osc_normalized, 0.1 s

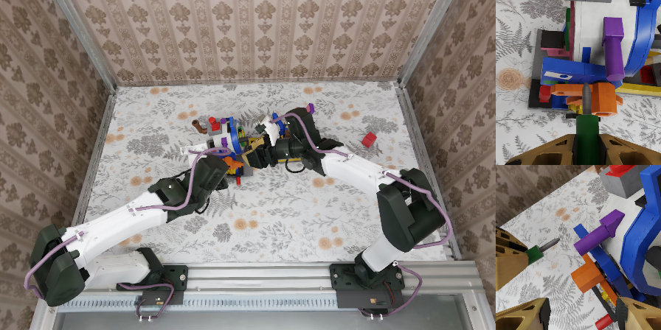R 311 20 185, 18 89 -43, 85 -36 -39, 41. L 264 117 172, 75 -15 -65, 7 -95 30, 13. Camera -158 1 948, 49 3 -87, 0 -100 -3

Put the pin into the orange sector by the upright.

[0.000, 0.000, 0.000, 0.000, 0.000, 0.000, 0.10, -0.017, 0.007, -0.045, -0.007, 0.004, 0.005, 1.00]
